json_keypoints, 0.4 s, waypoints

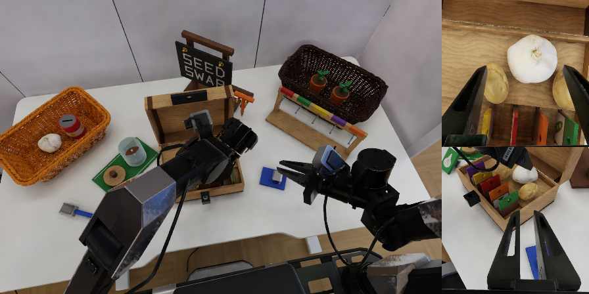R 262 -179 183, 62 72 -31, 76 -65 0, 16. L 380 -14 112, 64 7 -77, 12 -99 0, 75. Camera 45 7 757, 46 -9 -89, -18 -98 0
{"right": {"points": [188.4, -265.9, 219.6, 248.9, -167.4, 182.9, 276.0, -190.5, 182.8]}, "left": {"points": [303.6, -22.3, 203.9, 385.8, -61.0, 112.2, 374.6, 33.8, 111.8]}}

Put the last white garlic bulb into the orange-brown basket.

{"right": {"points": [188.5, -265.8, 219.6, 249.2, -167.4, 183.0, 275.8, -190.1, 182.9]}, "left": {"points": [299.6, -39.1, 201.9, 382.2, -77.2, 110.2, 370.2, 17.7, 109.8]}}
